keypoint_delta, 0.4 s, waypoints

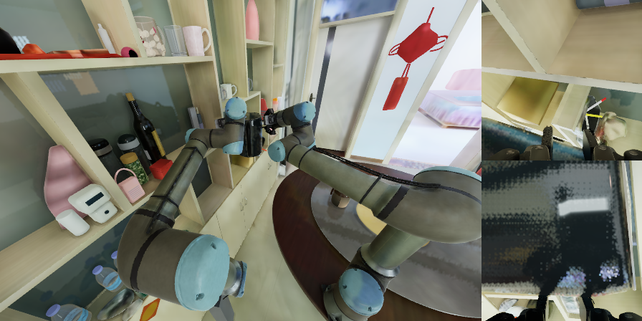R 105 299 824, -42 40 81, -6 -91 42, 31. L -64 297 785, -12 54 83, -15 -84 52, 30. Camera 915, -5 54 84, 100 8 0

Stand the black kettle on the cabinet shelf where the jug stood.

R479480492490497496490505493 L491481485494494501497502498
